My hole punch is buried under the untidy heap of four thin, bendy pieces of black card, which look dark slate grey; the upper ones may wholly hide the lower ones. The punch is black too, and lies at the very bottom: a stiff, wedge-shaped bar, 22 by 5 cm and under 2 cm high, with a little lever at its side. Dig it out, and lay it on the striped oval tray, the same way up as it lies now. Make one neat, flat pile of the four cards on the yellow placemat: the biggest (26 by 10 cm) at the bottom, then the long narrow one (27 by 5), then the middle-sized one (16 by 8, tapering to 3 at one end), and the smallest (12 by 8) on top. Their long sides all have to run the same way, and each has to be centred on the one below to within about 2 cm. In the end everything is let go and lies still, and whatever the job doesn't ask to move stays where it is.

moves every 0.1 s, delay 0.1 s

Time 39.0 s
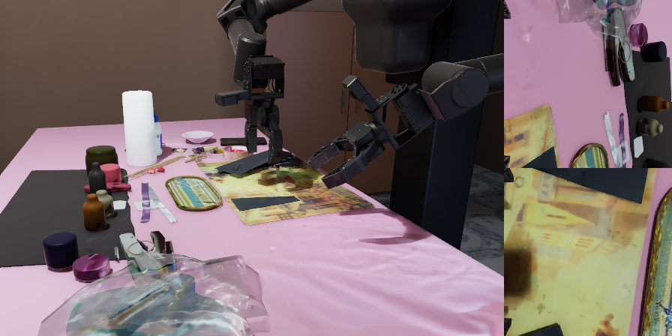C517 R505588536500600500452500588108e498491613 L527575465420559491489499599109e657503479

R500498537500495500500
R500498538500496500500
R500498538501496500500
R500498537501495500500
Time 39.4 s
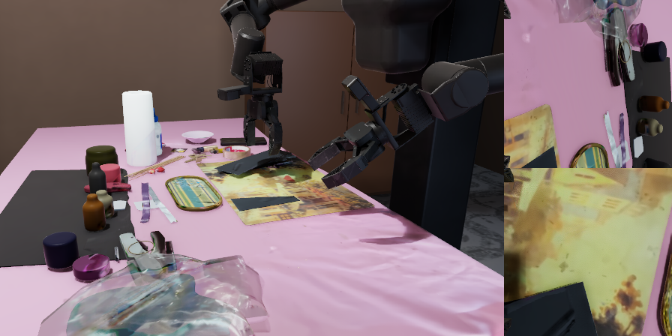C517 R505587550500600500446500584108e501486625 L527575465420559491489499599109e657503479

R500498537501495500500
R499497537501496500500
R500499523
R500499520500498500500
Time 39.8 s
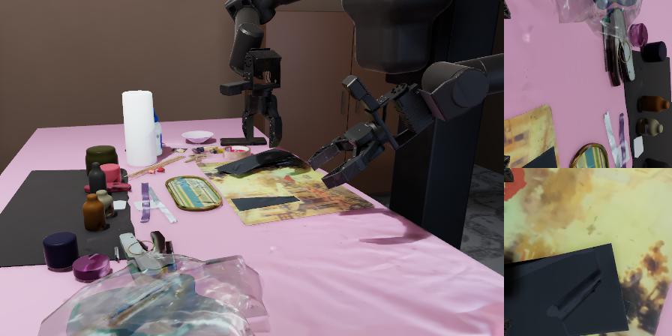C517 R505586563499600500442499581108e506482634 L527575465420559491489499599109e657503479

R502499522500496500500
R500499525
R501500514
R501500512501498499500
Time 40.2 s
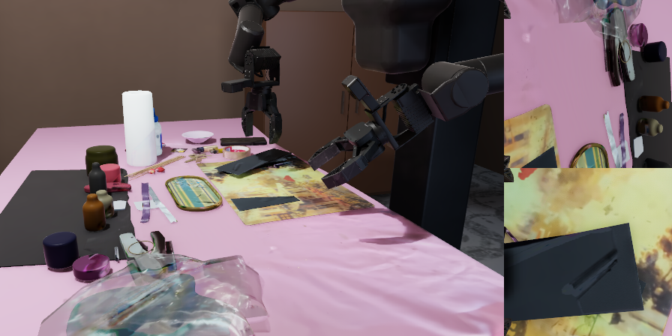C517 R505585570499600500440500580108e509479639 L527575465420559491489499599109e657503479

R501500512
R499500513e509500509
R500500511500499500500e508501509
R501501509
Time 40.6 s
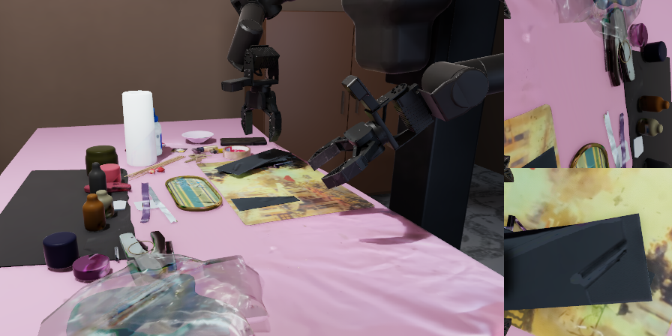C517 R505585573500600500438500578108e511479642 L527575465420559491489499599109e657503479

R502500508
R501500508500499500500
R501500508
R500500506501499500500
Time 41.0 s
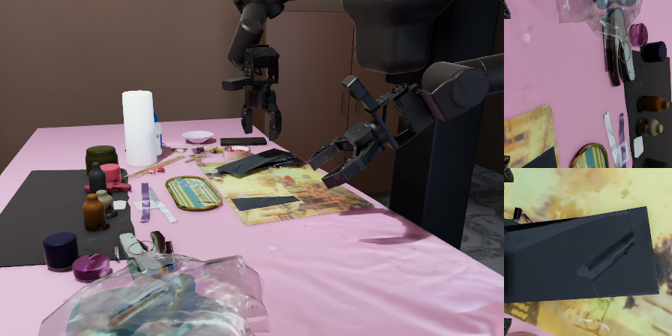C517 R505585576500600500437500578108e512478644 L527575465420559491489499599109e657503479

R500500503
hold
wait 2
R497512499500497500500
R494523497500495500500
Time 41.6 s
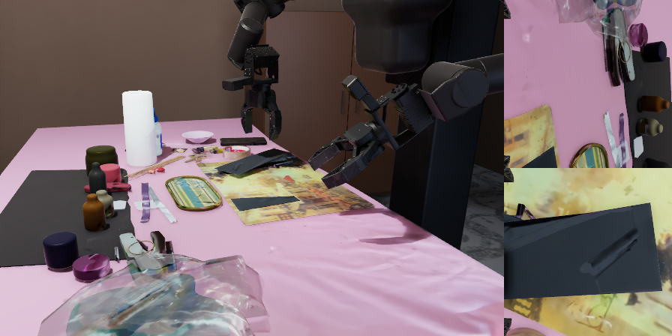C517 R504586576499600500435500576108e512479643 L527575465420559491489499599109e657503479

R496528497500495500500
R498527498501495499500
R500523499501496499500
R500520500500497499500
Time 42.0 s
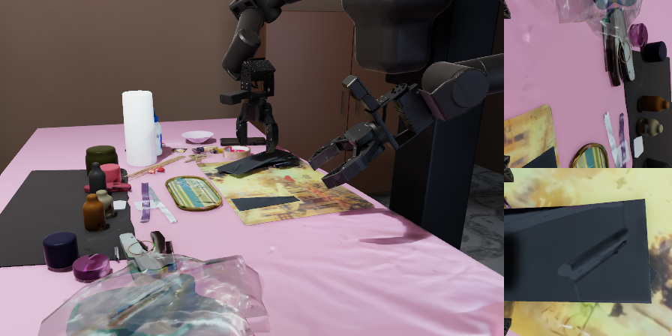C517 R501596575499600500430499572108e509482639 L527575465420559491489499599109e657503479

R502517501
R502514502
R503509501
R503506501
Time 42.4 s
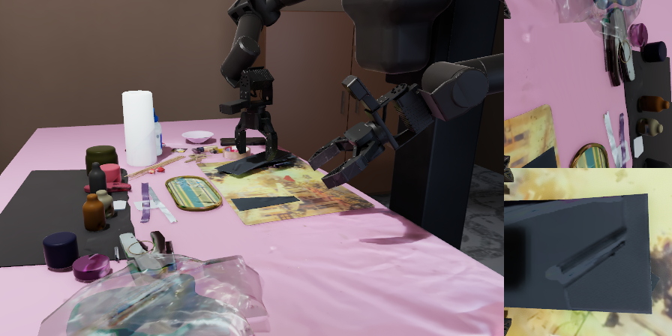C517 R501601575500600500429500571108e509485637 L527575465420559491489499599109e657503479

R502504500500500500465
R502503501500500500465
R502502501500500500469
R502501501501500500482
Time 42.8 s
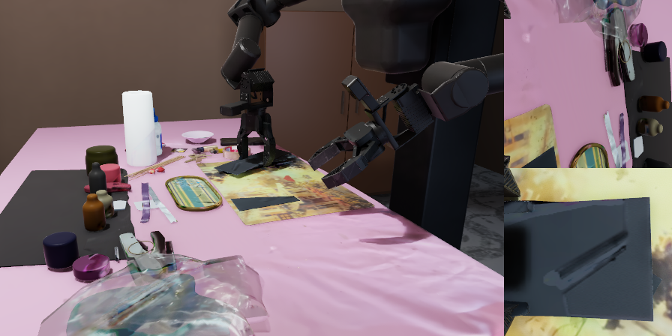C517 R501602575499600500429500571091e508485636 L527575465420559491489499599109e657503479

R502501501501500500482
R502501501500500499482
R502494501
R501487501
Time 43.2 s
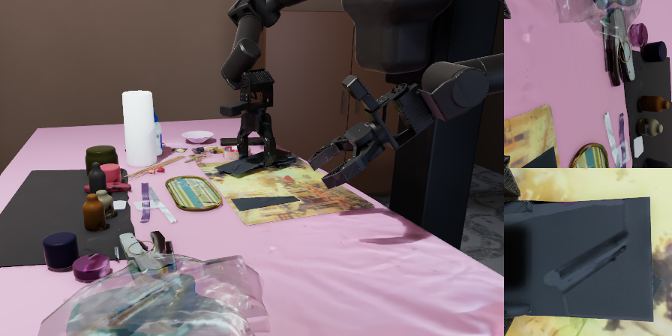C517 R502601575500600500430500571091e509484637 L527575465420559491489499599109e657503479

R499471500
R497459499
R494471497
R494489498
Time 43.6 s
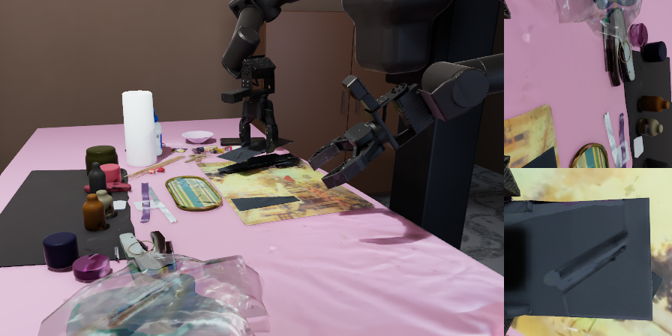C517 R502590575501600500430500571091e510481640 L527575465420559491489499599109e657503479

R498498500e503503502
R498498500e503503502
hold
R498499500
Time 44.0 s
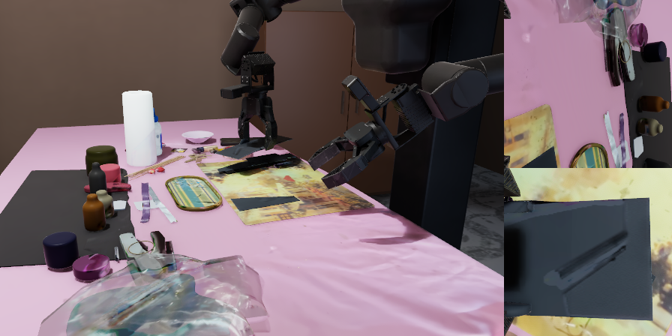C517 R502589575500600500429500571091e510481640 L527575465420559491489499599109e657503479

hold
hold
hold
hold
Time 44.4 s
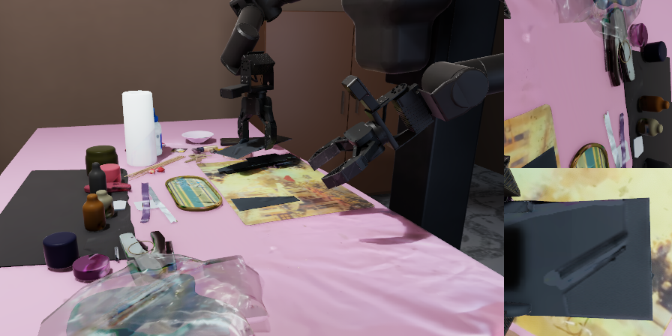C517 R502589575500600500429500571091e510481640 L527575465420559491489499599109e657503479

hold
hold
R504502488500502500490
R509503475500504500490
R513503467499504500490
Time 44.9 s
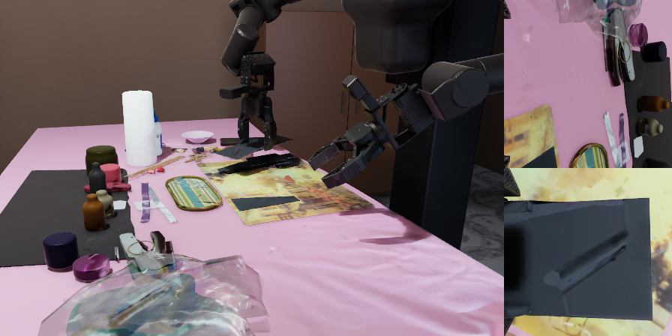C517 R503590571500600501432499573091e509483638 L527575465420559491489499599109e657503479

R513504467500504500490
R513504467500504500490
R513504467499504500490
R513503468499504499490
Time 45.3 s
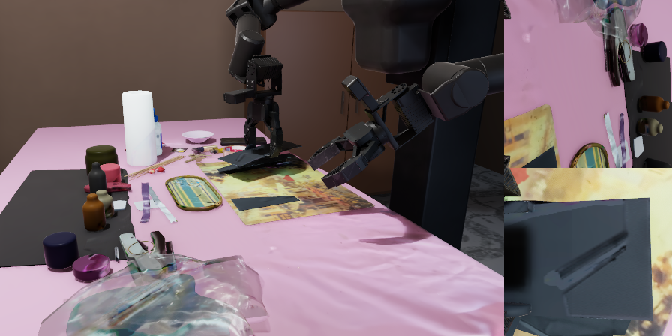C517 R507591560499600501437499577091e506488631 L527575465420559491489499599109e657503479

R513503468499504499490
R511505467499504500490e498521477
R512506468500505500490e500522476
R513511471500505499490
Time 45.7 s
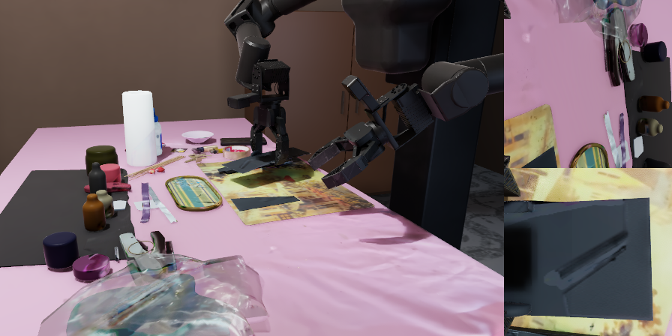C517 R511593548499600501442499581091e504495622 L527575465420559491489499599109e657503479

R511516475499504499490
R506519486
R504520493
R503518498
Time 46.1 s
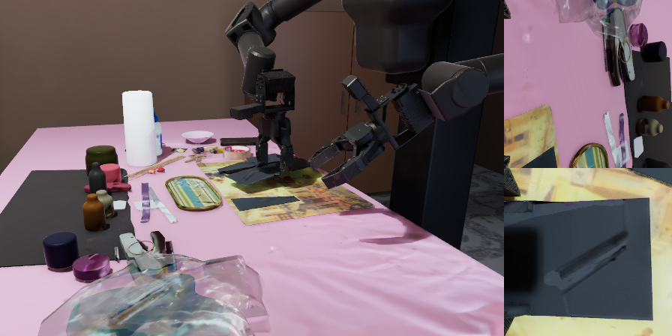C517 R513600540500600500446500584091e504501615 L527575465420559491489499599109e657503479

R503515499
R502510499
R502507499
R502503499500499500516
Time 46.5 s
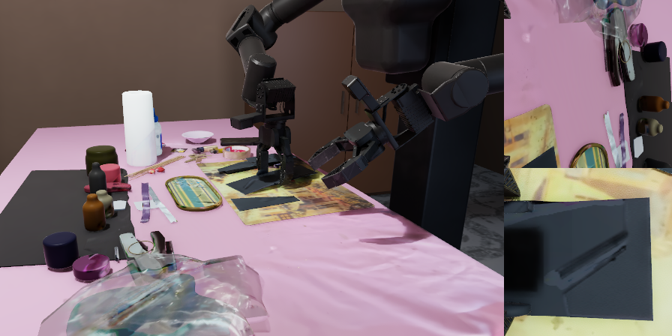C517 R514604539500600500446500584091e505503614 L527575465420559491489499599109e657503479

R502502500500499500516
R501501499500500500514
R501501499500500500507
hold
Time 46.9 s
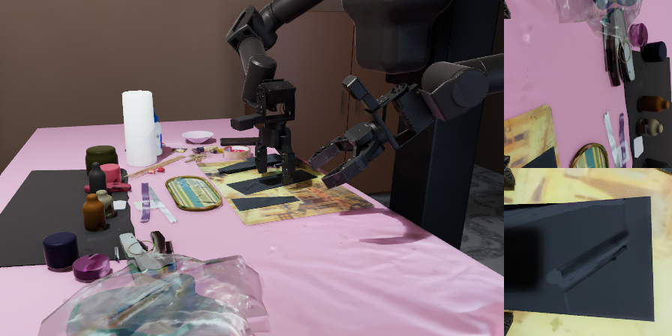C517 R514604539500600500446500584106e505503613 L527575465420559491489499599109e657503479

hold
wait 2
R500490501
R499481503
R494473509
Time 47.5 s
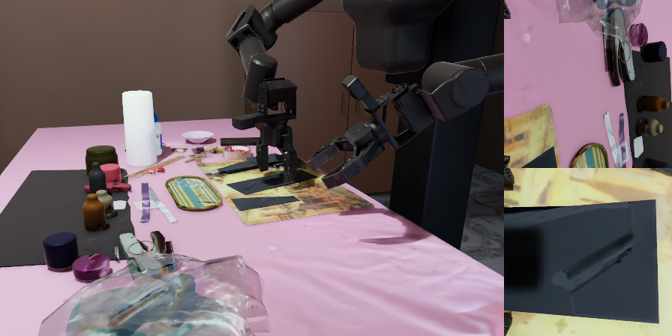C517 R515601540501600501446500584107e505502615 L527575465420559491489499599109e657503479

R490471515
R492481511
R495492503
R499498500
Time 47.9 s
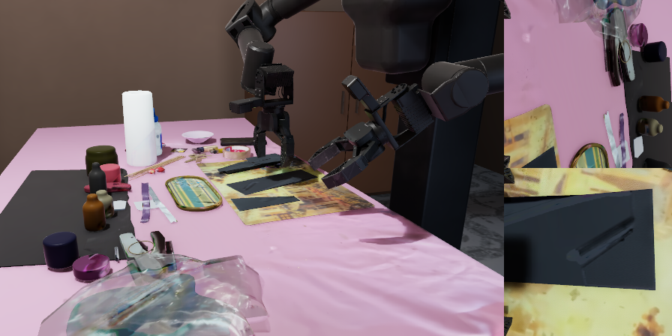C517 R513594544500600500446500584107e504498620 L527575465420559491489499599109e657503479

R498499500
R498499500
R498499500
hold
hold
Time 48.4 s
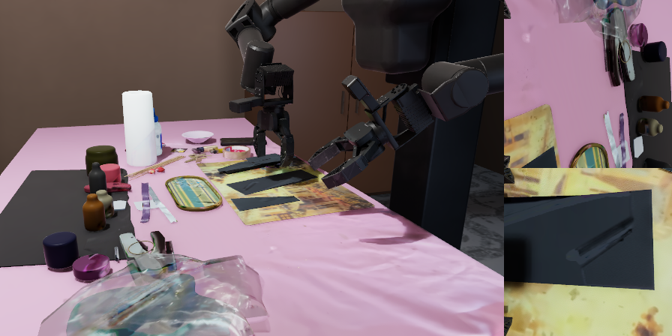C517 R513594544500600500446500584107e504497621 L527575465420559491489499599109e657503479

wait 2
R497497513
R494494526
R491492533500502501500
R492492532
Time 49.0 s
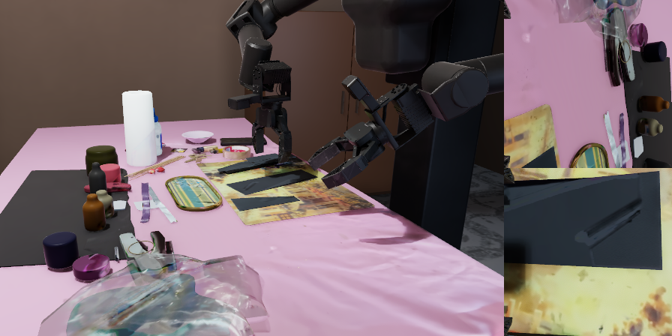C517 R511592552500600500446500584107e506494627 L527575465420559491489499599109e657503479

R492492533500502500500
R491492533
R494495519
R495496516
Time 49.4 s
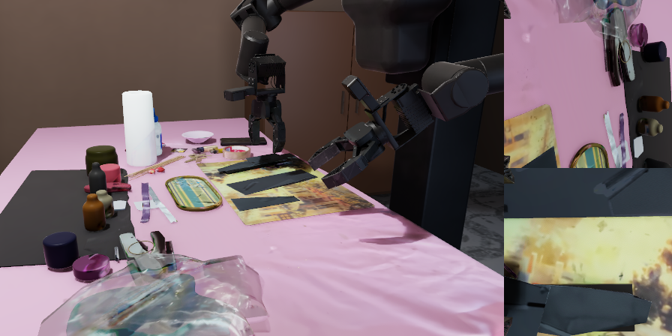C517 R508589564500600501448500586107e510487637 L527575465420559491489499599109e657503479

R496495518500501500500
R494495521
R497497511
R497498508
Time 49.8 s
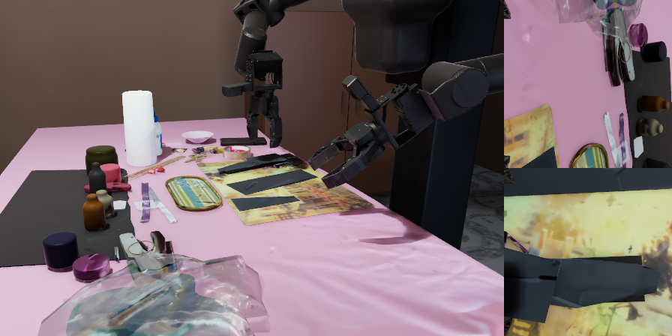C517 R507588571500600501449500586107e513484642 L527575465420559491489499599109e657503479

R497498509
R497498510
R498498508500501501500
R498498506
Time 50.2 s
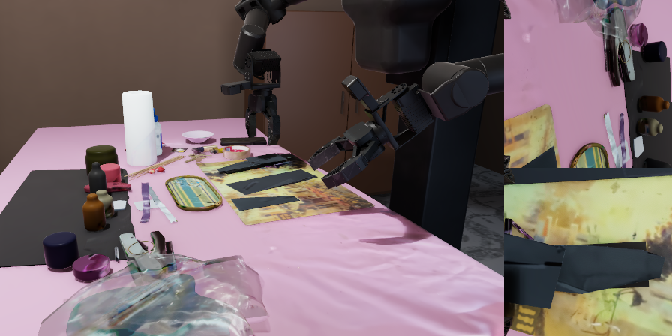C517 R506587574500600501449499586107e514482644 L527575465420559491489499599109e657503479

R498498506
R498499506
R498499505
R499499504
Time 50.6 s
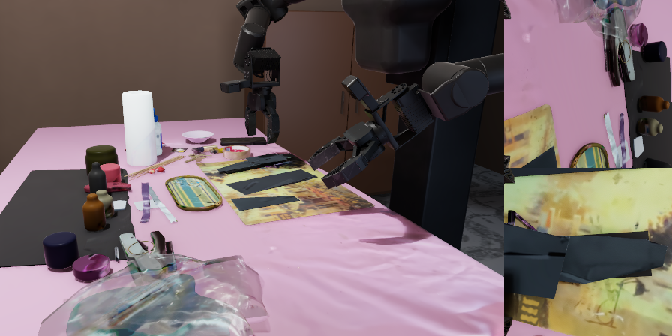C517 R506586577500600501450499587106e515481645 L527575465420559491489499599109e657503479

R499499502
hold
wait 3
R507511504499504500490
R514522508499507500490
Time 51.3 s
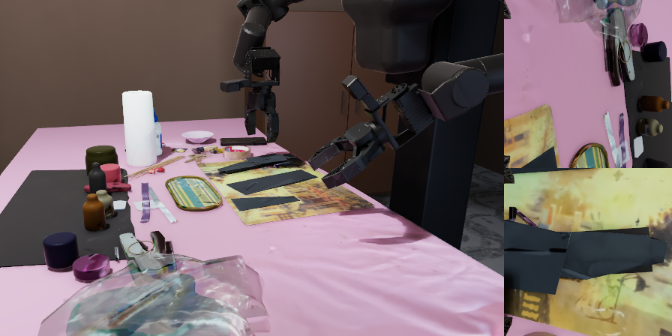C517 R505587577498600499452500588105e516481646 L527575465420559491489499599109e657503479

R518527511501507498487
R515526508501506498492
R508521504500503499500
R507518503
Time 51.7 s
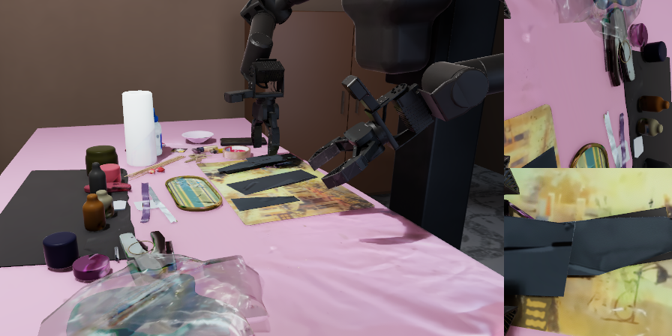C517 R509595579499600500458500591093e518483647 L527575465420559491489499599109e657503479

R504513501
R503509501
R503505500501500499465
R502503500501500500465
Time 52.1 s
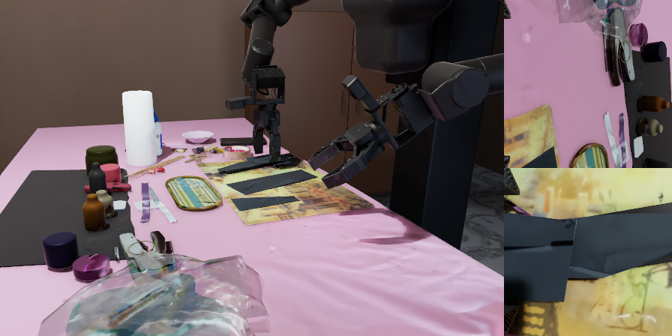C517 R510600580500600500459500591088e518485646 L527575465420559491489499599109e657503479

R503502500500500500471
R503501501500500499484
R503501502500500499484
R503501502501500499484
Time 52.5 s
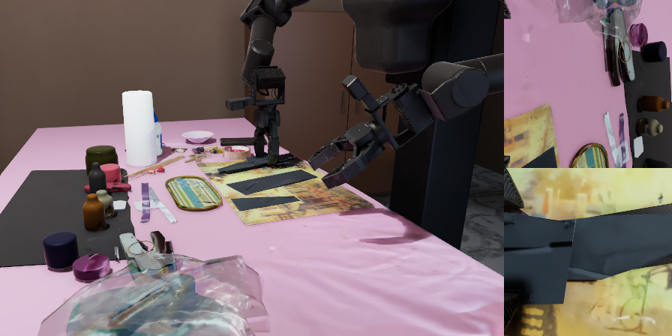C517 R510600579500600499459500591075e518485646 L527575465420559491489499599109e657503479

R502494501
R501487501
R499472500
R497459499
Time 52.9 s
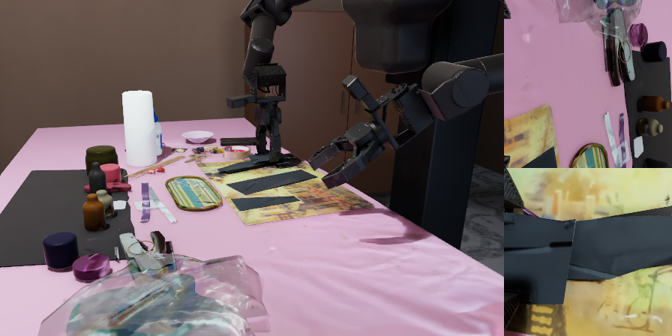C517 R511596580501600501458500591075e518484647 L527575465420559491489499599109e657503479

R495472497
R495490497
R498498500
R499498500
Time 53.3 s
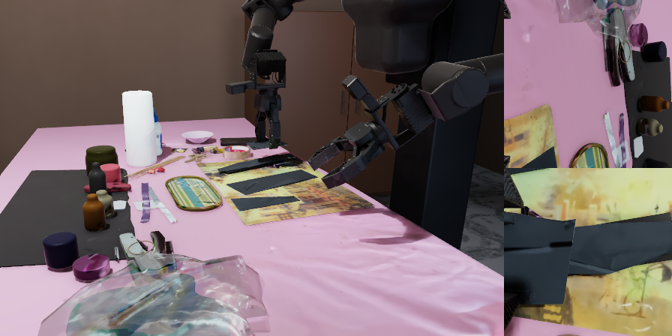C517 R511588580500600501458500591075e520480649 L527575465420559491489499599109e657503479

R499499499
R499499499
R498499499
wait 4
R507501487
R515502475
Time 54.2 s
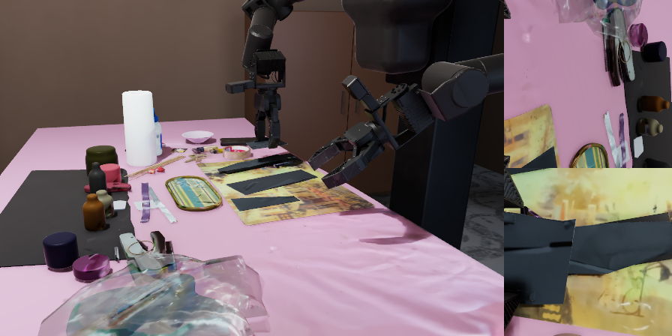C517 R510588579500600501459499591075e519481648 L527575465420559491489499599109e657503479

R522503467499498499490
R524503469
R523503468
R523503468499498499490
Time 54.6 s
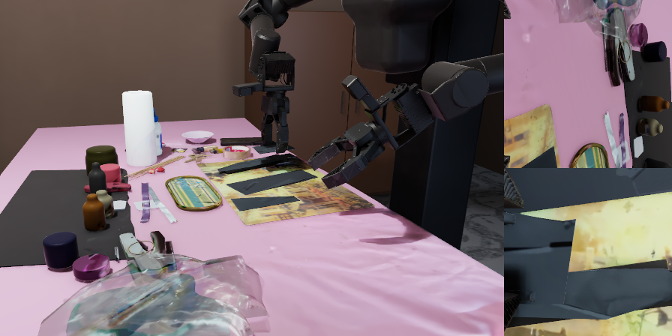C517 R517588566499600501458499591075e514488640 L527575465420559491489499599109e657503479

R523504469
R522504469
R522503469500498499490
R522503469
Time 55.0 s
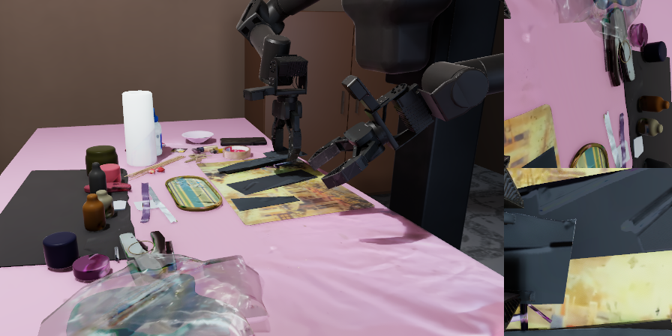C517 R524589553499600500456500590075e511497630 L527575465420559491489499599109e657503479

R522504469500498499490
R522504469
R521504469
R521504469500498500490
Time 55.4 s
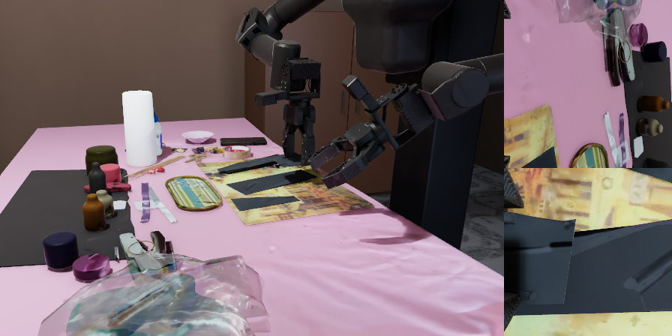C517 R532590540500600500455500589075e509505618 L527575465420559491489499599109e657503479

R521504470e495512463
R521504470e494508462
R517508472500498500490
R516513473
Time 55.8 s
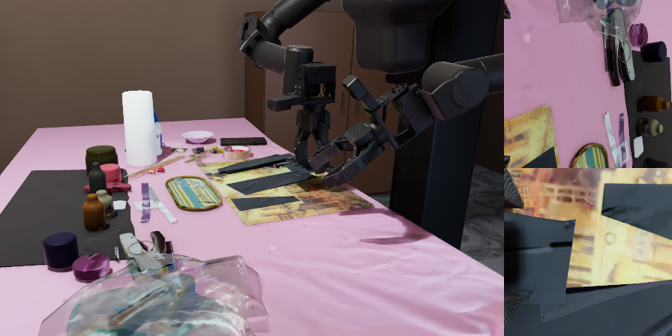C517 R539592527500600500453500588075e508510605 L527575465420559491489499599109e657503479

R512519482
R510522490e500502480
R505521498e496498487
R501517501
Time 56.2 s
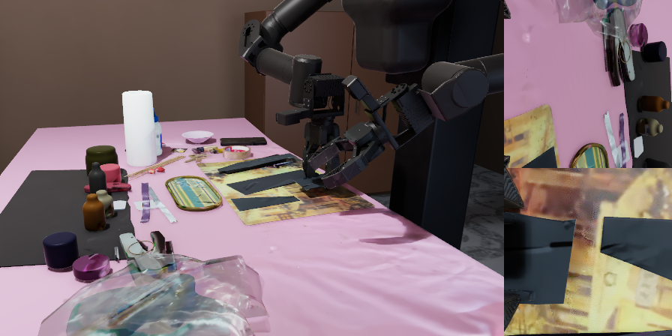C517 R542598522500600499453501588075e508512597 L527575465420559491489499599109e657503479

R500512502
R501508501
R502505501500499500518e497497496
R502503501500499500518e496496496
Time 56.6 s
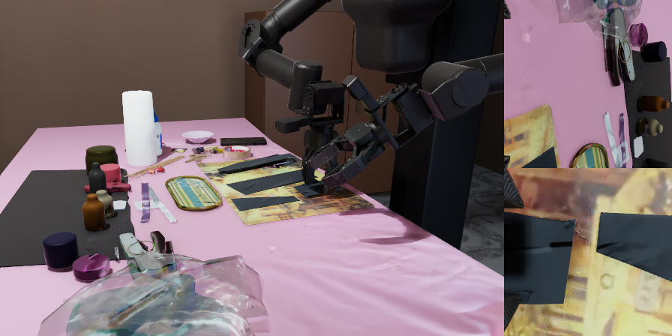C517 R542603522500600500452500588076e508512595 L527575465420559491489499599109e657503479

R500501501500499500515
R501500500500500500507
hold
R502501501
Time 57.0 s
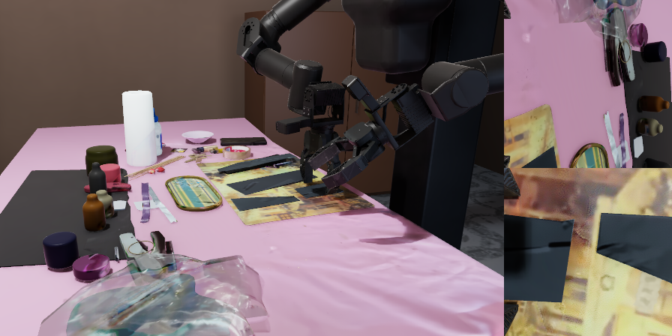C517 R542603522500600500452500588092e507511594 L527575465420559491489499599109e657503479

R501501501
hold
R500491501
R499481503
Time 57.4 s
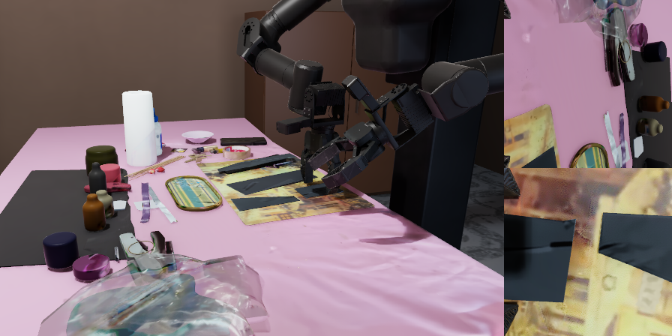C517 R542602522500600500452500588092e507511594 L527575465420559491489499599109e657503479

R492474508500500500516
R486471513500500500516
R489482509500500500513e487483509
R494493502499501501506e492489501
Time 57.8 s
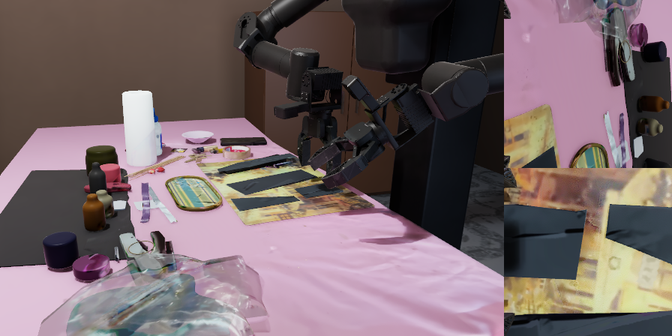C517 R540593526501600500452500588107e504507598 L527575465420559491489499599109e657503479

R497499500
hold
hold
hold
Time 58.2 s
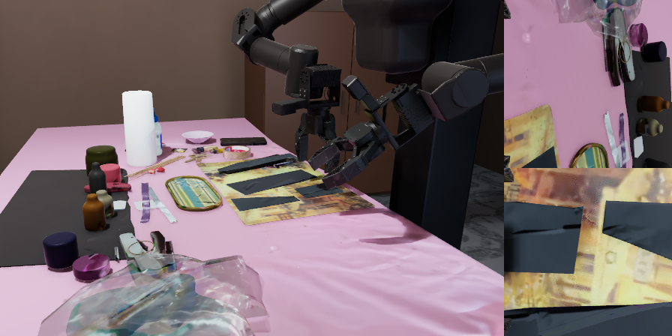C517 R540592526500600500452500588108e502504600 L527575465420559491489499599109e657503479

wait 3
R493499511
R486497522
R481497529501499500500
R481496529e492477527
R481496529e494476527
